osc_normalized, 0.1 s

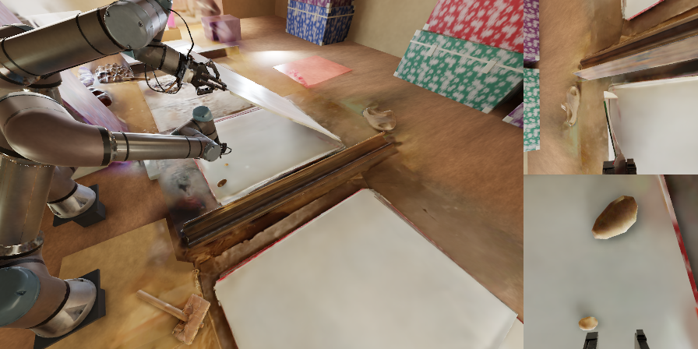R 658 187 119, 10 17 -98, -95 31 -4, 30. L 727 121 515, 81 -5 -58, -58 4 -82, 10. Camera 492 -586 845, 33 56 -76, 87 -50 1

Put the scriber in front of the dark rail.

[-0.004, 0.197, -0.028, -0.011, 0.012, 0.060, 0.32, 0.000, 0.000, 0.000, 0.000, 0.000, 0.000, 1.00]
